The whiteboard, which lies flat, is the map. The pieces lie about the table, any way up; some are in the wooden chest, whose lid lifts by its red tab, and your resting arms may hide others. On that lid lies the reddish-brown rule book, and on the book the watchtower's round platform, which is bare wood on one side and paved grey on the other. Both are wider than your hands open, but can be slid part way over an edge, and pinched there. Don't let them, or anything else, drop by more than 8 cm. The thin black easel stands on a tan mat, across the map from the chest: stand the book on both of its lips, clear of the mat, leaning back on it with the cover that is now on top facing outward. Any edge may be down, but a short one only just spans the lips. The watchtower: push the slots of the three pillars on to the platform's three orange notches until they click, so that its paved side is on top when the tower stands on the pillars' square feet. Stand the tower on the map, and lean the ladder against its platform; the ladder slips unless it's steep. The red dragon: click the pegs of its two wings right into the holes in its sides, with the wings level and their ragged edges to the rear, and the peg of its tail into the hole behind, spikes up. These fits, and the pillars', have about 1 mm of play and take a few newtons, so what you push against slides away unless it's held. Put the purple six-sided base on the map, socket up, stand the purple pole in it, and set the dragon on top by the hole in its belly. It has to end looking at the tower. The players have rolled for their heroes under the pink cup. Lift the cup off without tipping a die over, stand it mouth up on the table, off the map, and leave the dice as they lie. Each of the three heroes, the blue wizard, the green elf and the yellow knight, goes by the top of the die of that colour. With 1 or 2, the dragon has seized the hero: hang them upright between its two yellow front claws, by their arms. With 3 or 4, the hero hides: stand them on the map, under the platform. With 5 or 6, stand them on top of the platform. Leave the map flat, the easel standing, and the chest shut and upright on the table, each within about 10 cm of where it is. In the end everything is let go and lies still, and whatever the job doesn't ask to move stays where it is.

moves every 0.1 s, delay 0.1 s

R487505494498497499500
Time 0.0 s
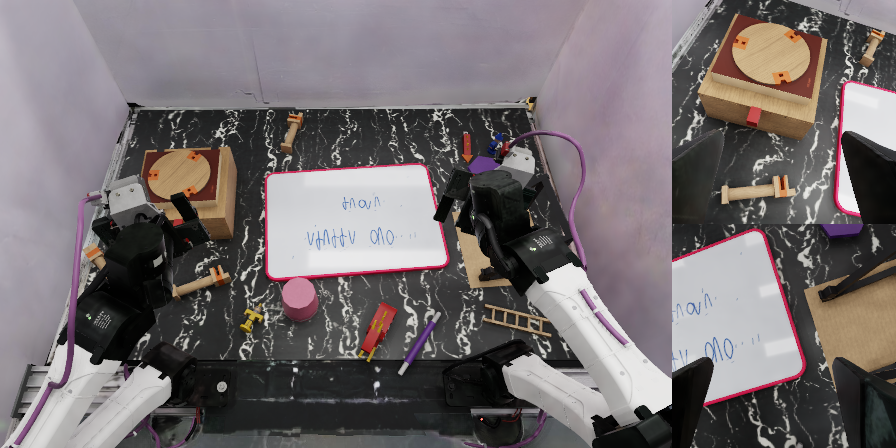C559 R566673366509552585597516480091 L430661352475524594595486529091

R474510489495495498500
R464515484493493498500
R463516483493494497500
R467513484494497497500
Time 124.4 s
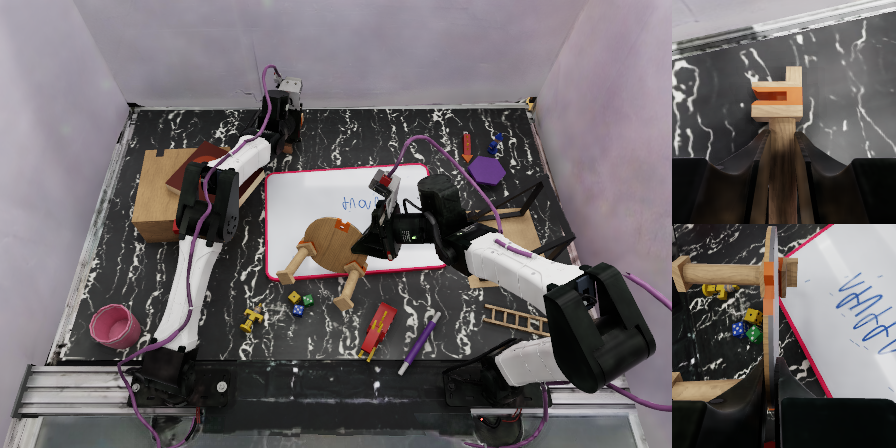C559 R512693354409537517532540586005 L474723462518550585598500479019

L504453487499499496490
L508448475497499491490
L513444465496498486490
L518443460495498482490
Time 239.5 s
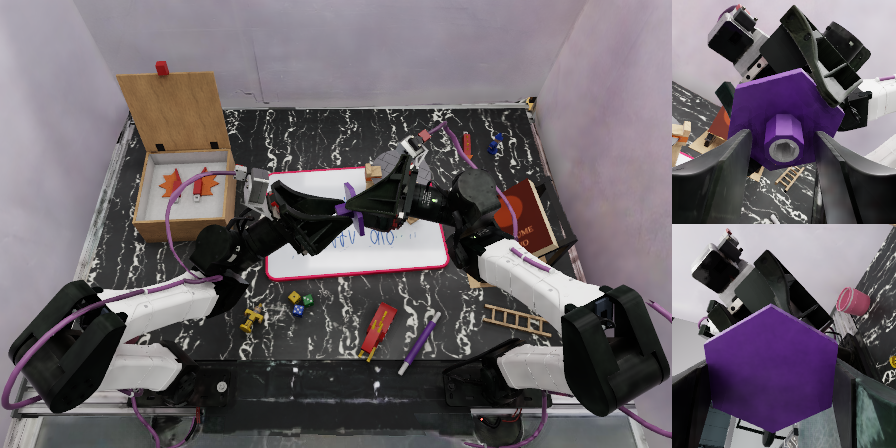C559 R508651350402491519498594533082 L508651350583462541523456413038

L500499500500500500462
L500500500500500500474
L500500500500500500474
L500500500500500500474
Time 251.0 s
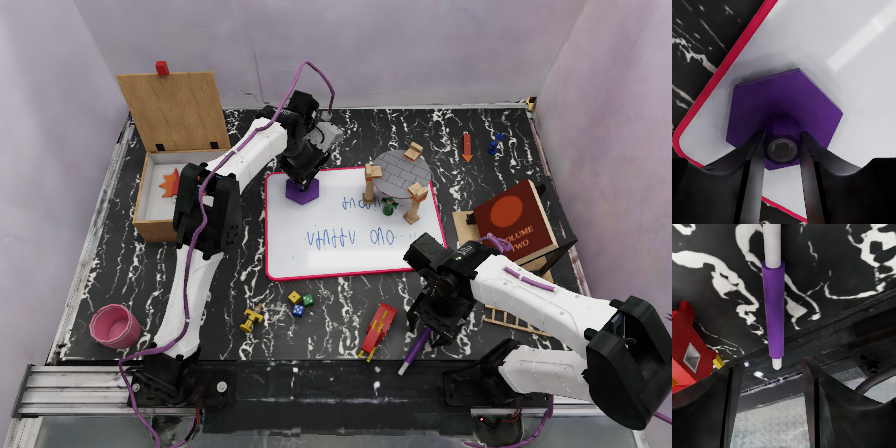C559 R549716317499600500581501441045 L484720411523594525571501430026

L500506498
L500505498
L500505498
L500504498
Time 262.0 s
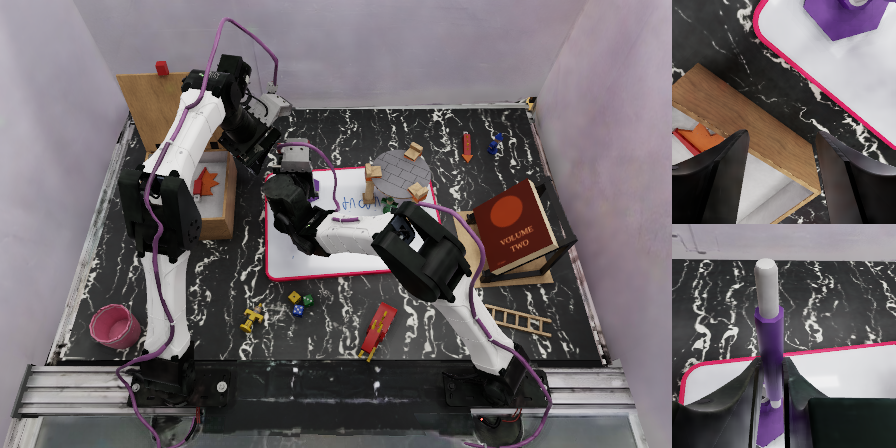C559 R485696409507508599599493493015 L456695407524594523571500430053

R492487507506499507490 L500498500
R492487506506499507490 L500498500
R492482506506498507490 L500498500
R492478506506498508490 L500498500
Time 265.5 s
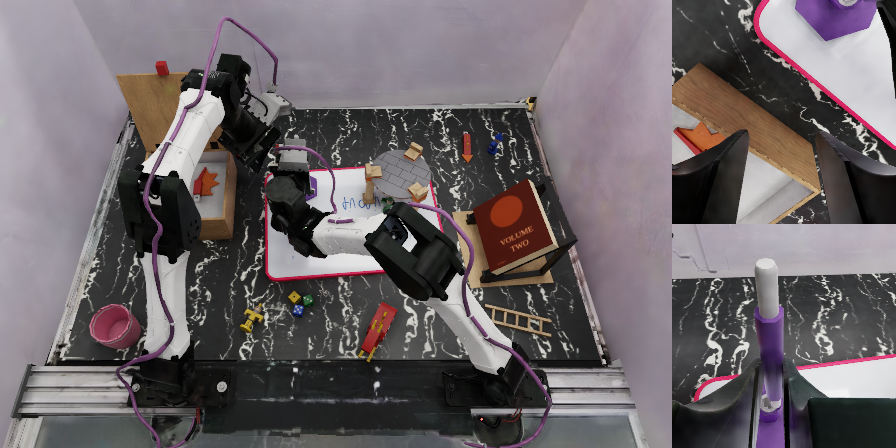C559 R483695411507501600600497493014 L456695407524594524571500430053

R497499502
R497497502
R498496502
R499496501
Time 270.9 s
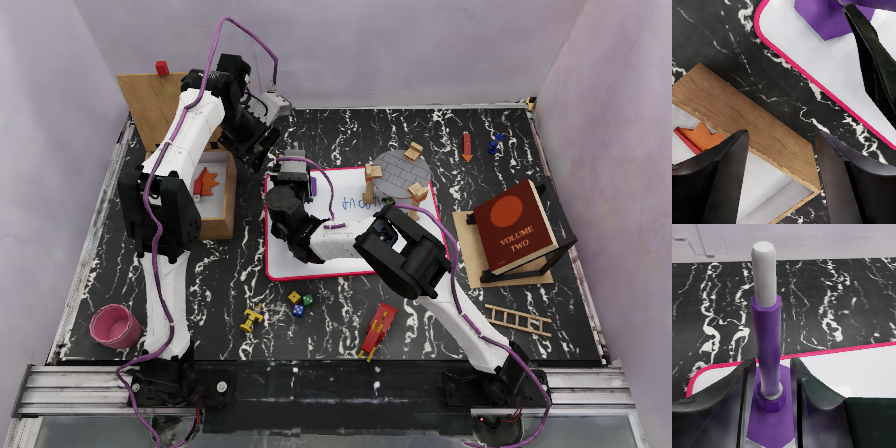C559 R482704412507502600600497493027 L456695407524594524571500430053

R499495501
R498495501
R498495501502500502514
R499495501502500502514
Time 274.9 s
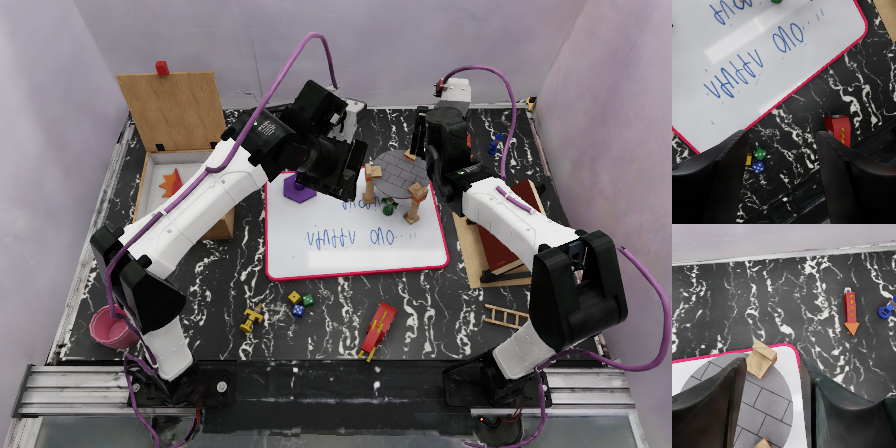C559 R555673413507532595600500492041 L508662367545579542583479449053

R522522508493497500500 L542488488503500484506
R527529513492497500500 L548489486504499483505
R524525510493498500500 L541488488504500486500
R522524512495498500500 L537493493506495487500
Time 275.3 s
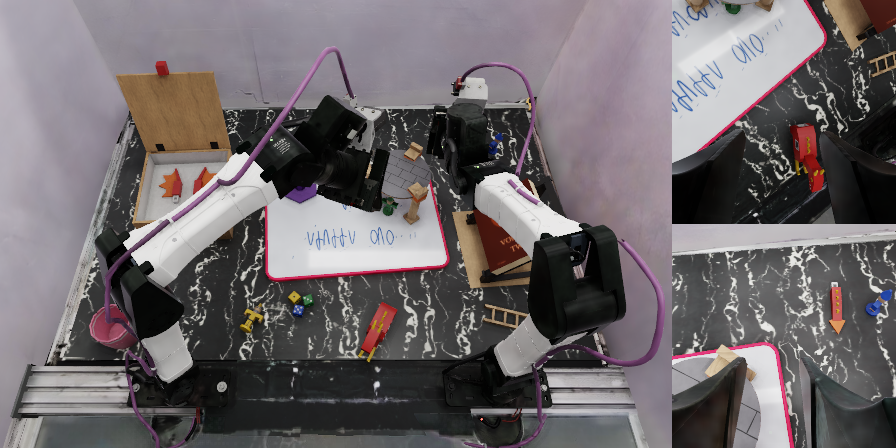C559 R564679416507537592600500493041 L519662361554574541580470448059

R517520514498497500500 L532500497508491489500
R521524518498497501500 L533507496510487491500
R517518515 L527502498509489492500
R518518516500498501500 L520502500509487494505
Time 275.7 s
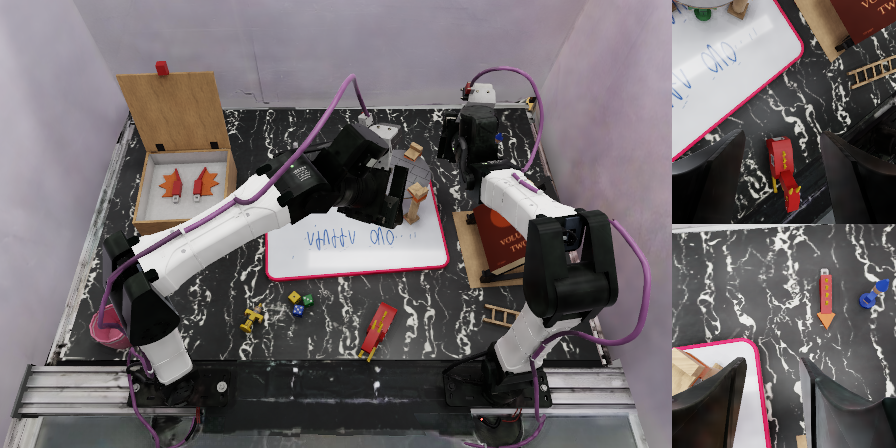C559 R571688419506543590600499493041 L528666356556569545580467450059

R514515518501498501500 L510505504509483496505
R516520523501498501500 L505513502509480498500
R513514519 L504508500508485498500
R515512521 L503511494508486499500
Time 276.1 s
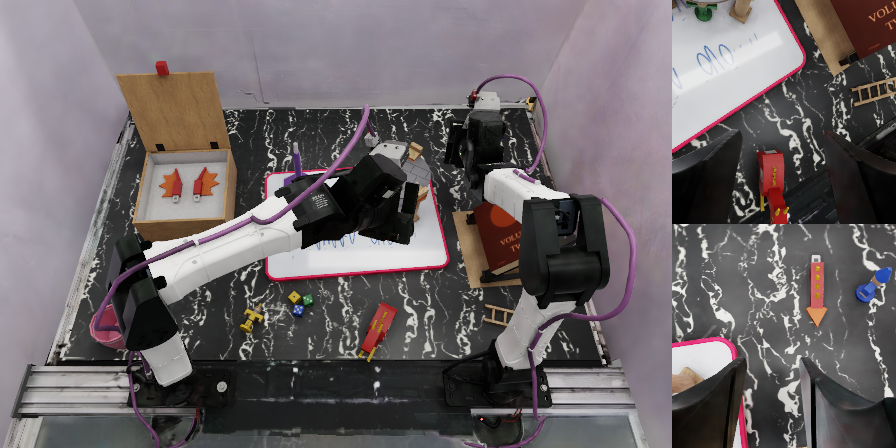C559 R577699423506548587600499494041 L531672354550567555586470458064

R515506524504498501500 L500513491508486500500
R518508530505498501500 L498520485507485501500
R516505525504499501500 L499514488506488501500
R515509523503499500500 L498514486506491501500
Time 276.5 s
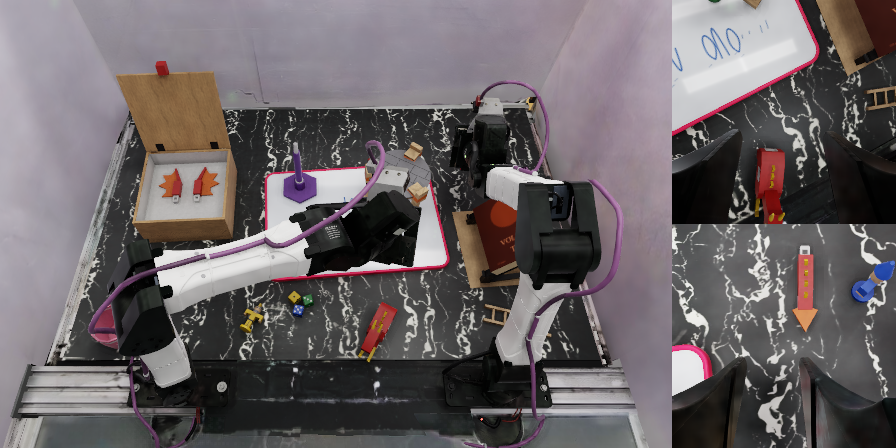C559 R582708428506551586600499494041 L531679348542567561590475465064

R514509523503498500500 L496515485506492501500
R517511529504498500500 L494523478506493503500
R516507524503499501500 L497516481505495502500
R513506523503499501500 L498514480506497502500
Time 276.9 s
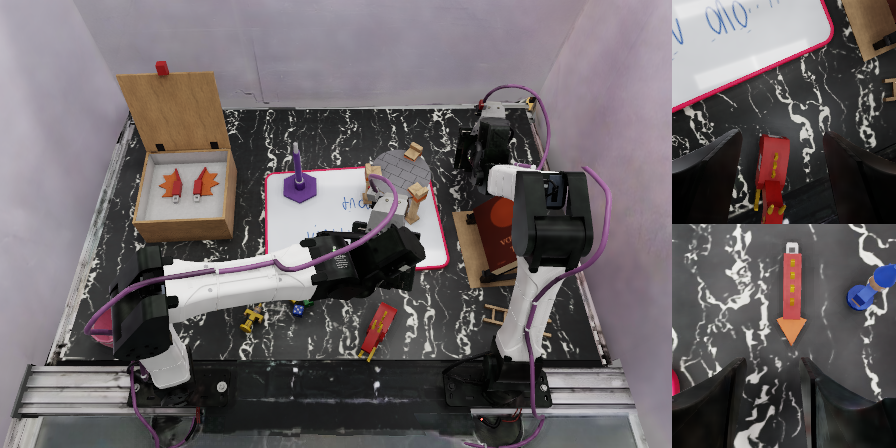C559 R588718433506553584600499494041 L530688339536567564593481467064

R507500526504499500500 L496514481506497502500
R505499532505499500500 L493521475506499503500
R504498525504499500500 L494515480505499502500
R504495516503499500500 L494514479506500502500
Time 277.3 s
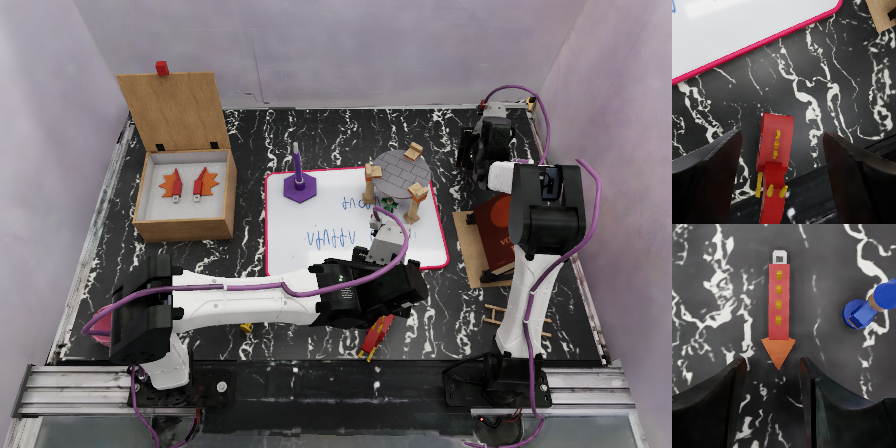C559 R589721438505553585600499495041 L529694331534568565593486466064

R503490509503500500500 L493512480506500502500
R503485508504500500500 L490518474507502503500
R502486508504500500500 L492514479506502502500
R502487507504500500500 L490514481506502502500
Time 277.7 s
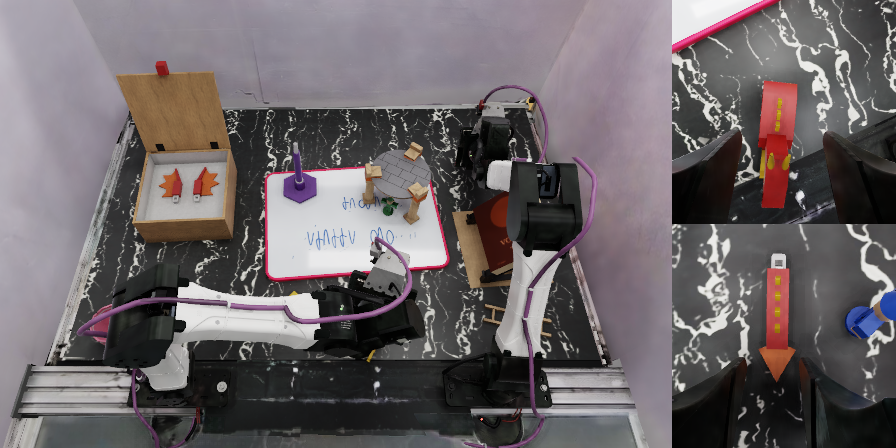C559 R590723440505553584600499495041 L526700322534568565592491461064

R502487507504500500500 L490510485507501501500
R502490505503500501500 L489511484507502501500
R501492503 L490510483507502502500
R500494502 L493507488506501501500
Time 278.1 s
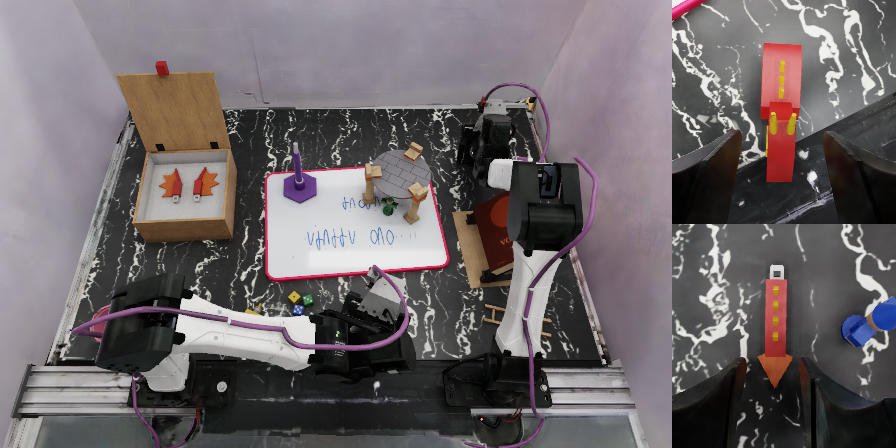C559 R590721441505552586600500495041 L523707314535568564589496456064

R499495501 L496506496506500500500
R499496501 L497508502506499500500
R499496501 L497509505505499500500
R499496501 L499509505505500501500
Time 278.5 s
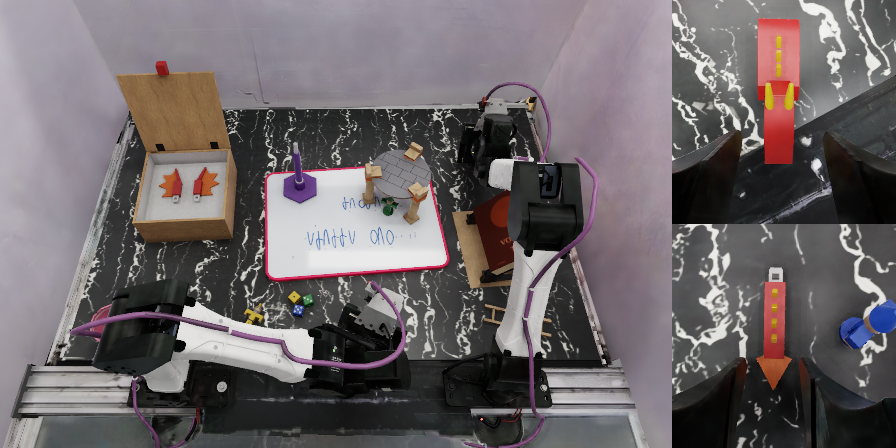C559 R590721441504551586600500495041 L522709312536567565589497454064

R499497501 L500509505505500501500
R499497500 L500510505505500502500
R499497500 L499512505505501503500
R499497500 L498512505506501504500
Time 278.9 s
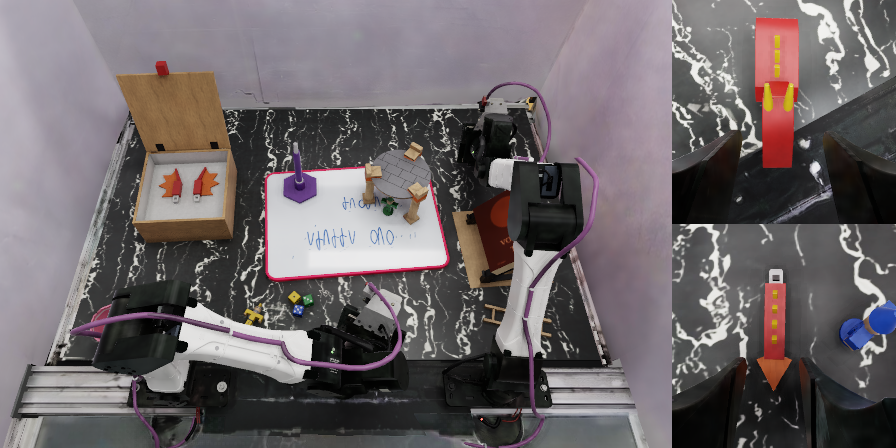C559 R590720441504551586600500495041 L522710312537566565589495454064

R500497500 L497510505506501504500
R500498500 L497508505505500504500
R499498500 L497506505505500504500
R499498500 L497506505505500504500
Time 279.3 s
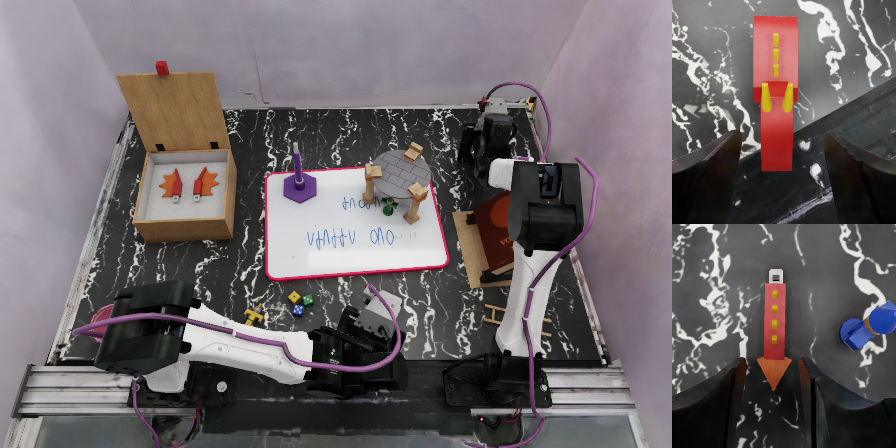C559 R590720441504551586600500495041 L522711312537566565589495454064

R500498500 L497506505505500504500
R500498500 L497506504505500504500
R500498500 L497503503504500503500
R500498500 L498501501
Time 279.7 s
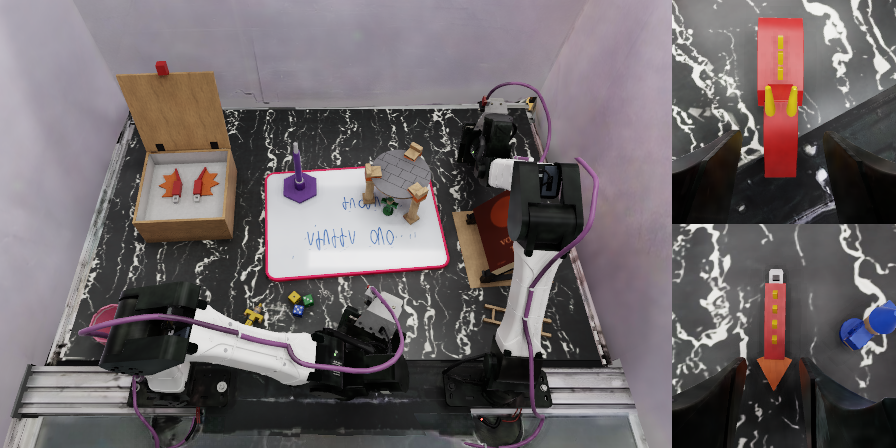C559 R590720441504551586600500495041 L522713313536565567589499454064

R500498500
R500498500
hold
hold
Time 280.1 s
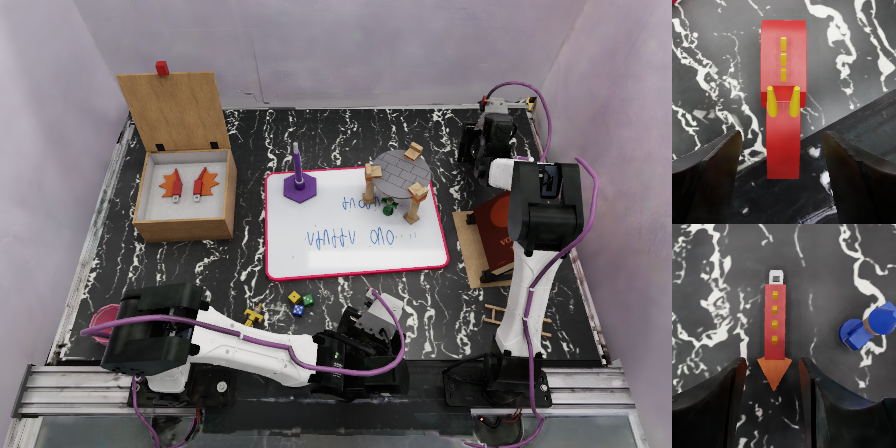C559 R590720441504551586600500495041 L522712314535564568589501454064

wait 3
R500505508500501499500 L503507505
R501508514501501499500 L506511510
R502510519501502499500 L508514514
R503519513 L507511513
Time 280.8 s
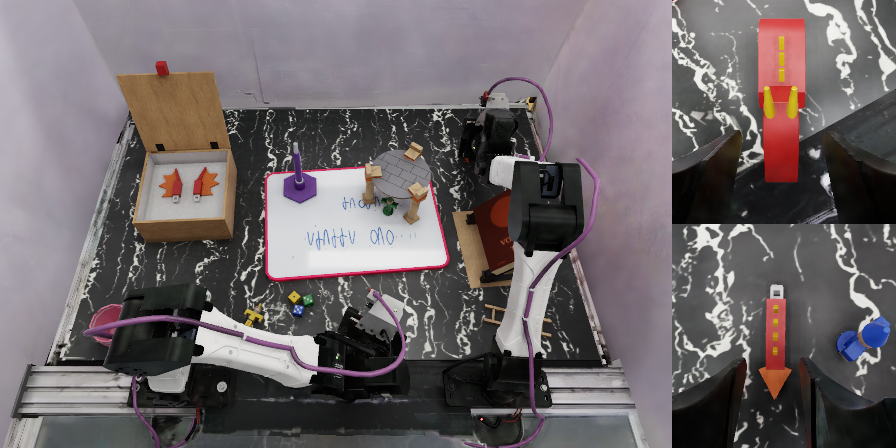C559 R591714446504546589600500495041 L522715314535564569588502453064

R503533508495502499500 L508508513499501498500
R503540503493502499500 L509506510499501497500
R503537505494502499500 L509507508498501498500
R503534503494502499500 L508507507498501498500
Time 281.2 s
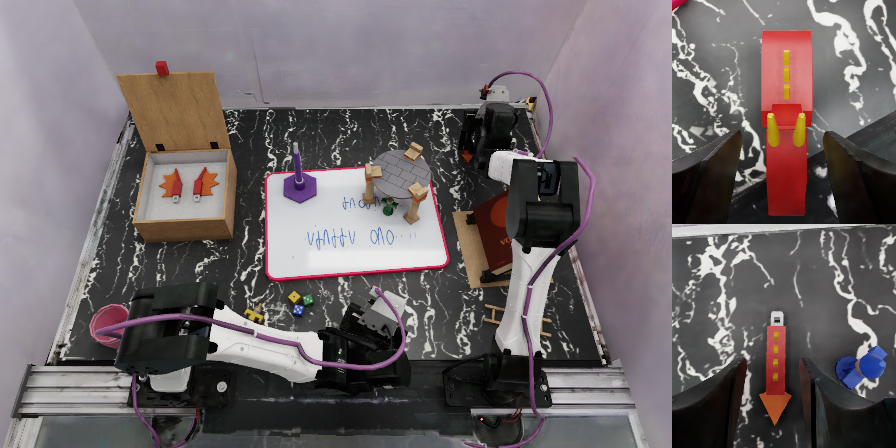C559 R591716449504545589600500495041 L523717318535563570588503453064

R503532503494502499500 L507506507497501498500
R503533503494502499500 L508506507497501498500
R503533502494502499500 L507505506497501498500
R502535500493502499500 L507505505497501499500
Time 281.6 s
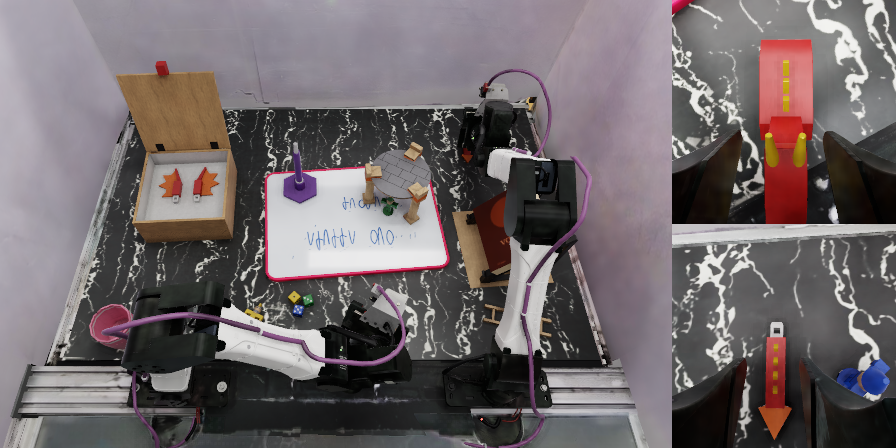C559 R591715451504544590600500495041 L524719319535562570588503453064

R502536499493502499500 L506505504497501499500
R502534498493502499500 L506503503497501499500
R502534497493502499500 L505502503497500498500
R502533495493502499500 L505501502497500498500
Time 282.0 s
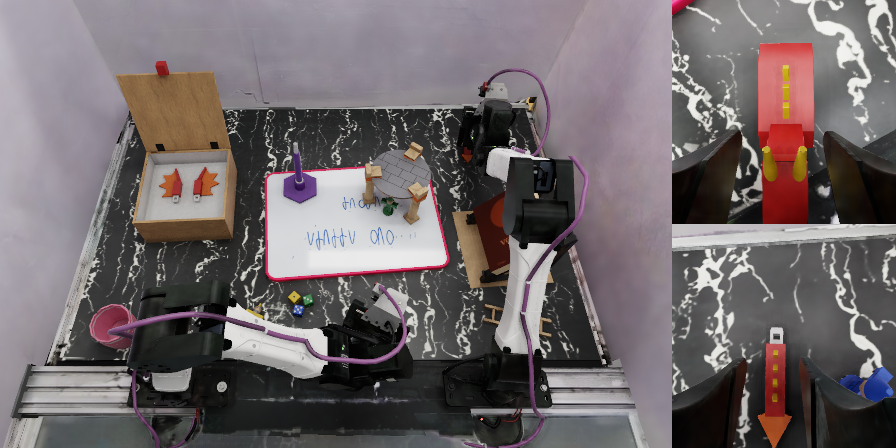C559 R591716453504543590600500495041 L525720320535562570588503453064

R502533495493502499500 L505501502497500498500
R502533495493502499500 L505501502497500498500
R502533495493502499500 L505501502497500498500
R502531495493502499500 L504500501497500498500
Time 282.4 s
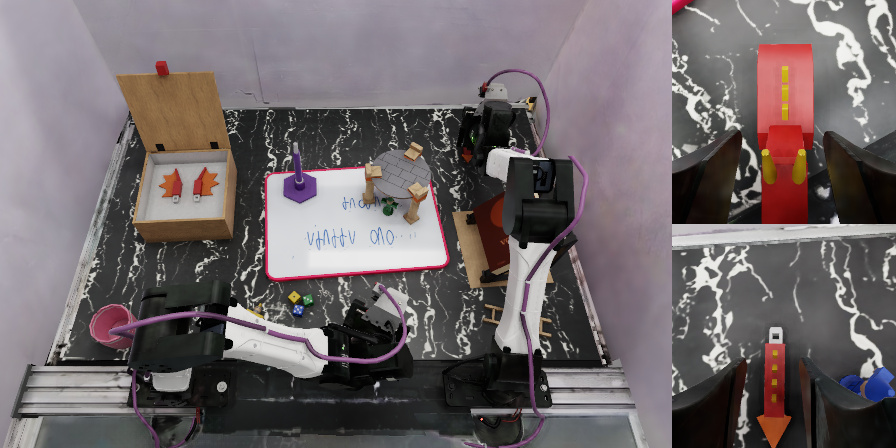C559 R591718453505544590600500495041 L525720320535563570588503453064

R501522495495501499500 L504499500
R500508497 L503499499
R500497500 L503498499
R500497500 L502498500
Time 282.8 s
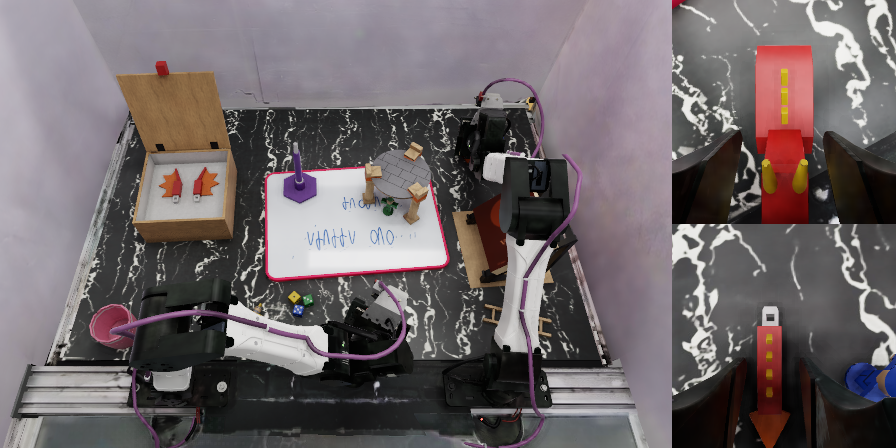C559 R592725451506549587600499493041 L525721320536564568588501453064

R500497500 L502498500
R500498500 L501498501
R500498500 L501498501
R500497500 L501498500
R500498500 L501498500
R500498500 L501498500
R500498500 L501498500
R500498500 L501498500
R500498500 L501498500
R500498500 L501498500
R499498500
R500498500
R500498500
hold
R500498500500500500460 L500499500500500500460
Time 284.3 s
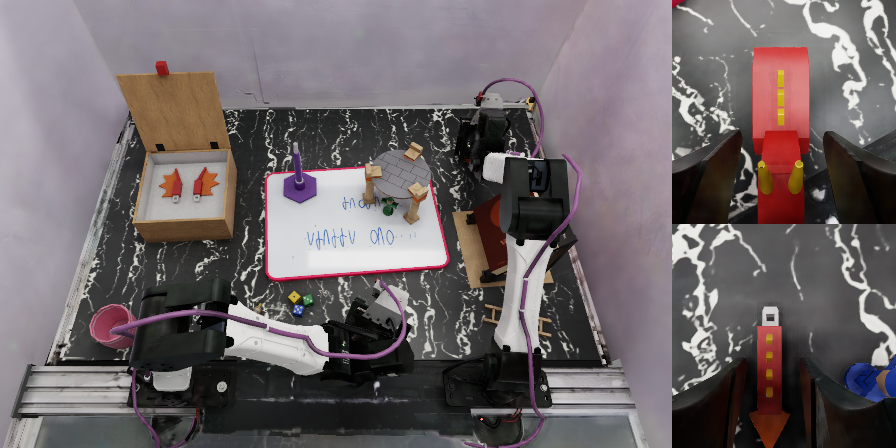C559 R592725451506549587600499493041 L526720320536564568588500453064

R500498500500500500460 L500499500500500500460
R500498500500500501471 L500499500500500500460
R500498500500500501484 L500500500500500500465
R500498500500500501484 L500500500500500500464
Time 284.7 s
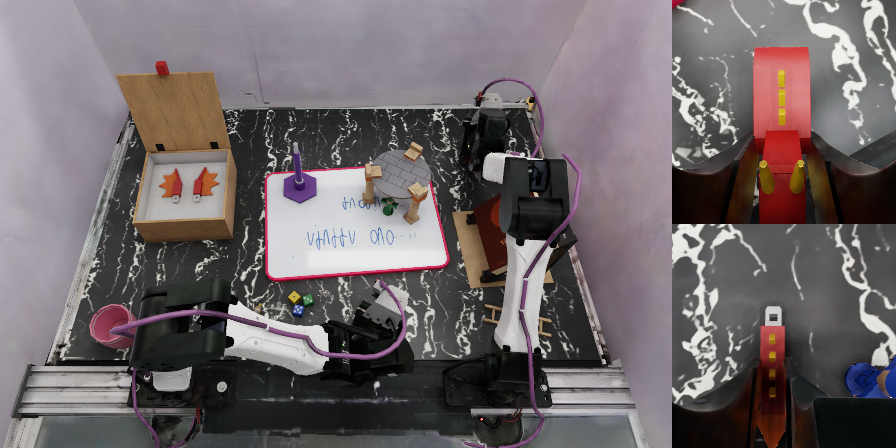C559 R592725451506549587600499494017 L526720321536564568588500453036

R500498500500500501484 L500500500500500500464
hold
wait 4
R500486500 L500487500
R500472500 L500475500
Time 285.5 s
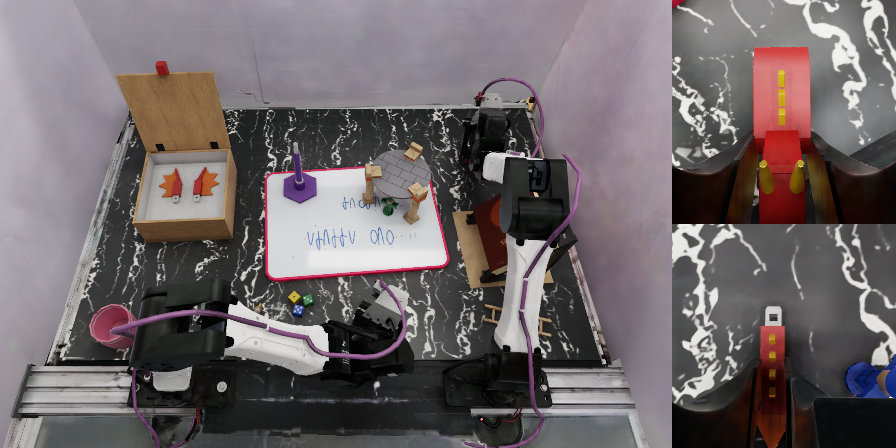C559 R592725451506550587600499494017 L526720321536564568588501453036

R499461494499498500490 L498466503500502500490
R499451490500495499490 L497460506500504499490
R497453480499489498490 L495466509499510499490
R497462469497484496490 L494475512498516500490
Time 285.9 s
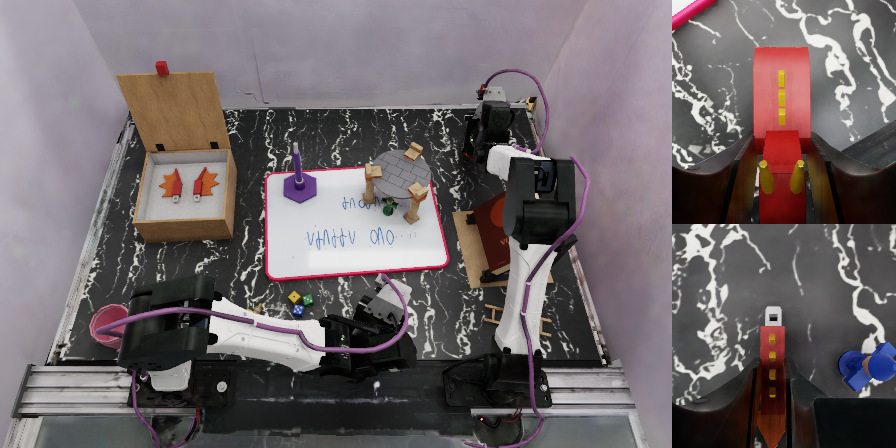C559 R591717448505553585600499495017 L526713321537564567588500452036

R499480465495484496490 L494486509498518502490
R499497457490482495490 L494494508498521502490
R497505454488480495490 L496498506498523501490
R495508456488480496490 L498498505498522500490
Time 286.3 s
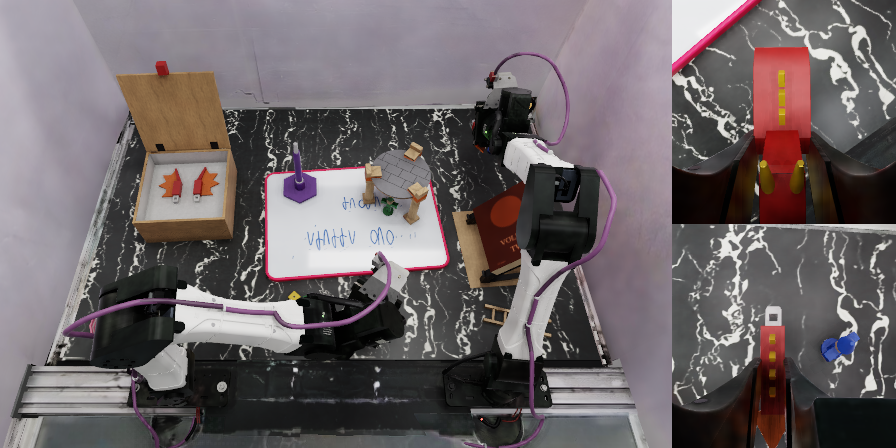C559 R591703440495554584600496509017 L523707326544566561581500442036

R493504454489479496490 L499494507498523498490
R491499453491478496490 L502491507498525497490
R491501456491480496490 L503491505498524496490
R488503454492479498490 L502492505498524496490
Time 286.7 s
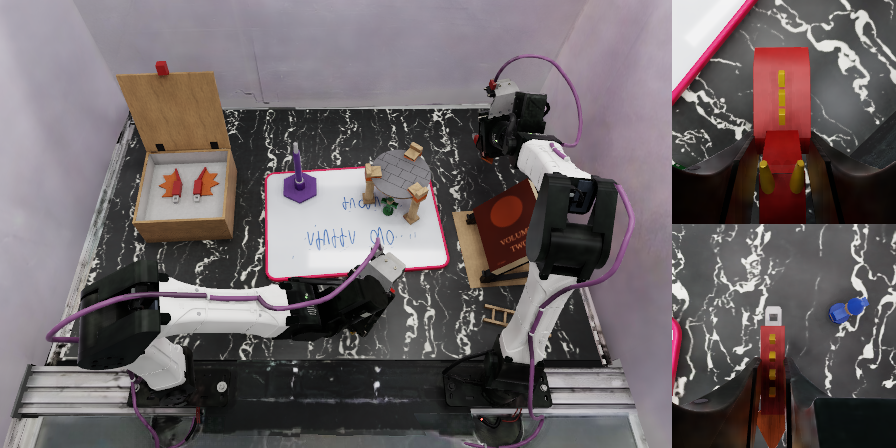C559 R590700428483562577596494526017 L521707330551569550571499429036

R487505453492478499490 L503492503498525496490
R486509450492478500490 L502493503498525496490
R484509448492478501490 L502492504499525496490
R482508448493477502490 L502490503499526496490
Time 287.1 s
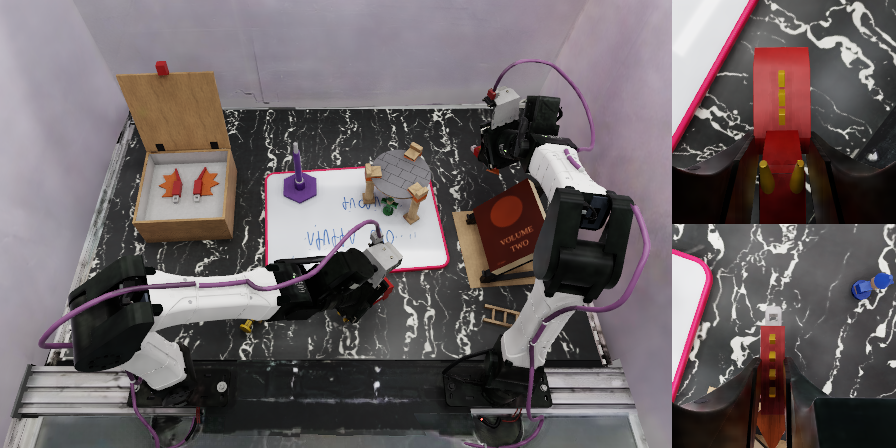C559 R588697415472566570591494542017 L519706334558571539558497419036

R481508450493477502490 L503489502499525496490
R479510449493477503490 L503487502498526495490
R478511448493477503490 L503485503498526495490
R477513447492477504490 L505484503498526495490
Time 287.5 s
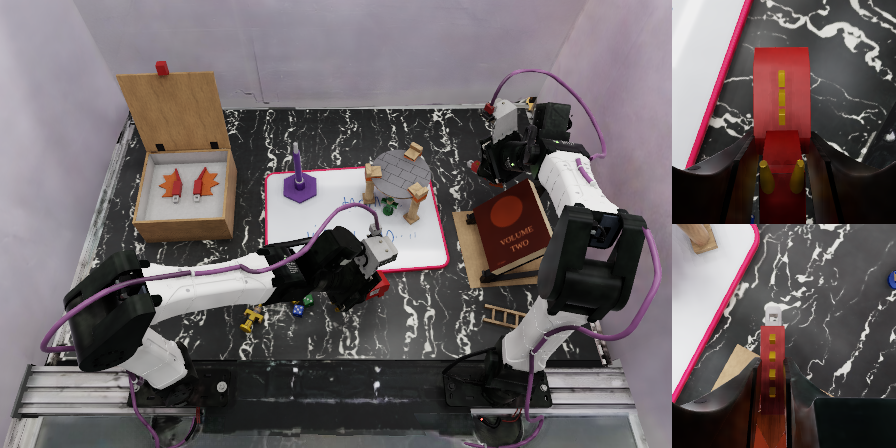C559 R584694402460569561581496558017 L517706338564572527544495410036

R476512446493478505490 L504487502498526495490
R475512446494478507490 L504491500497526496490
R474513444495479508490 L502495499496526497490
R478512456496483508490 L502496497496522498490
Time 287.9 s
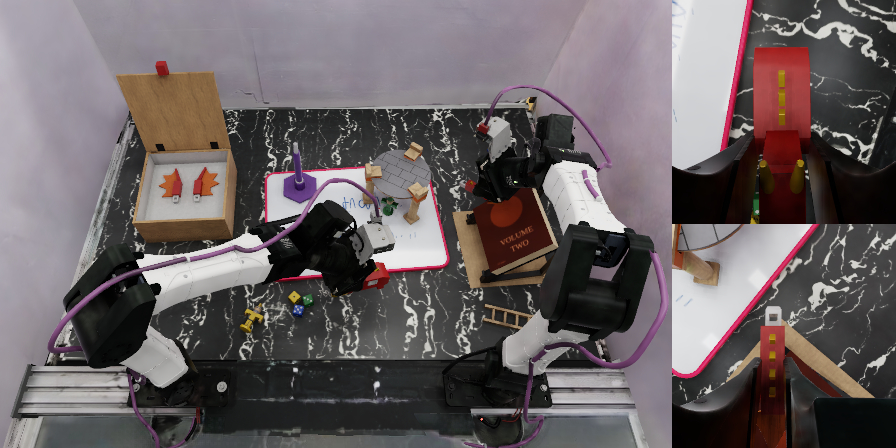C559 R578694387448570549568500573017 L516702342569572513526493404036

R477513457496483509490 L502495496496522497490
R475513457496482509490 L502494496496522497490
R472515451495481510490 L501494498495524496490
R476513458495484509490 L501495497496520496490
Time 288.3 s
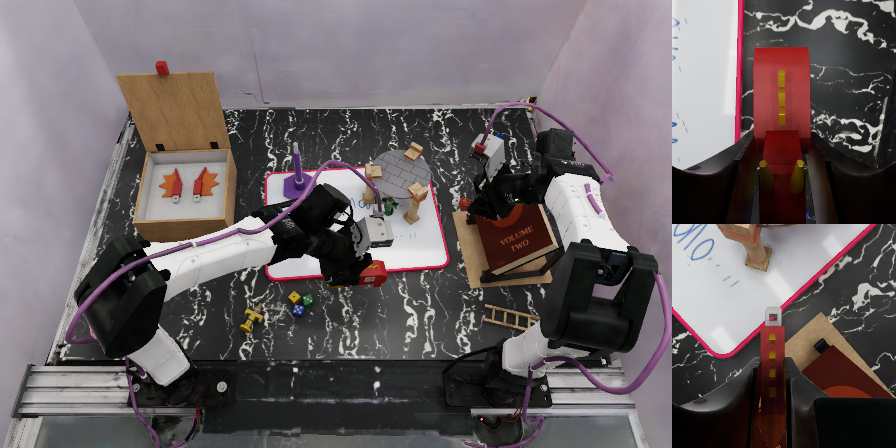C559 R574694378440568541558502581017 L515701345569572503514492401036

R473512459496484511490 L500495496495521496490
R470512458497484512490 L499495494495522496490
R466515452496483513490 L500493496494523496490
R470513460496486512490 L499494495494519496490
